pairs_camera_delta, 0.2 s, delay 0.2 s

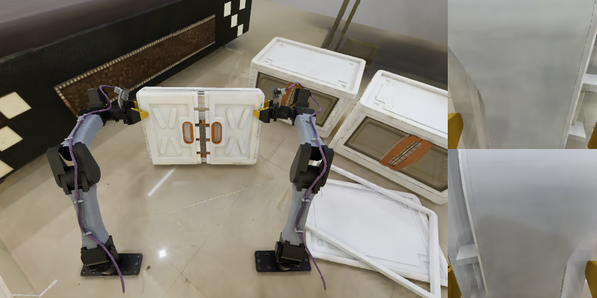R 145 -173 845, -96 -17 22, 27 -49 83, 87. L -334 -165 835, 96 -16 23, 28 47 -84, 86. Camera 831, 3 -62 -79

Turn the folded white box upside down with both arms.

R: position x=-3 y=-6 z=-36 rotation rx=+19.3 ry=+1.4 rz=-2.8 grip=-37 | L: position x=+5 y=-11 z=-44 rotation rx=+20.7 ry=-3.7 rz=+3.3 grip=-38
